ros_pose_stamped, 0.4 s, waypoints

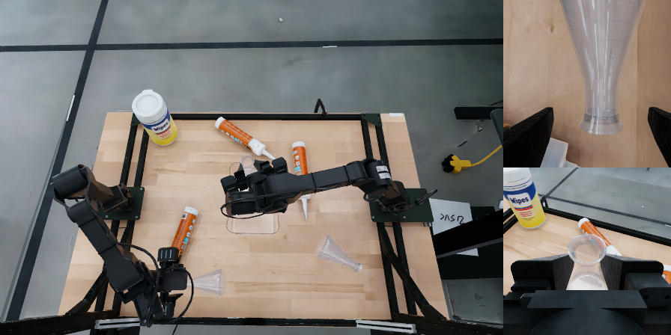R 62 25 230, 80 31 -51, 36 -93 0, 32. L -260 232 67, 2 -39 -92, -100 -2 -1, 64. Camera -290 1 1029, 39 1 -92, 0 -100 -1
right_pose: {position: {x: 0.0621, y: 0.0245, z: 0.2298}, orientation: {x: -0.854, y: -0.160, z: -0.487, w: 0.090}}
right_gripper: {position: 0.0319}
left_pose: {position: {x: -0.2600, y: 0.2316, z: 0.0670}, orientation: {x: 0.699, y: -0.687, z: 0.145, w: 0.136}}
left_gripper: {position: 0.0644}

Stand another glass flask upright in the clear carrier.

right_pose: {position: {x: 0.0657, y: 0.0309, z: 0.1814}, orientation: {x: -0.853, y: -0.159, z: -0.488, w: 0.090}}
right_gripper: {position: 0.0000}
left_pose: {position: {x: -0.2634, y: 0.2224, z: 0.0313}, orientation: {x: 0.697, y: -0.689, z: 0.145, w: 0.137}}
left_gripper: {position: 0.0641}
